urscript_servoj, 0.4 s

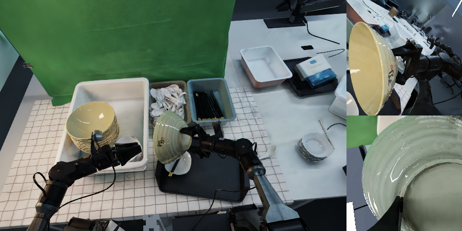R joints 3 63 -41 73 50 8, 264 -113 258, 49 77 -42, -35 -26 -90, 92. L joints -12 50 -46 -84 56 43, 184 67 381, 37 -93 -8, -64 -32 70, 40. Camera -129 -47 990, 57 -2 -82, -7 -100 -3
servoj([0.0531, 1.1037, -0.7220, 1.2693, 0.8813, 0.1472]) # right
rq_move(20) # right
servoj([-0.2067, 0.8780, -0.8097, -1.4735, 0.9758, 0.7480]) # left
rq_move(153) # left

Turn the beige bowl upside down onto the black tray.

servoj([0.0749, 1.1680, -0.8281, 0.6578, 0.7904, 0.5230]) # right
rq_move(124) # right
servoj([-0.5971, 1.1866, -0.9238, -0.8944, 0.4804, 0.5562]) # left
rq_move(165) # left
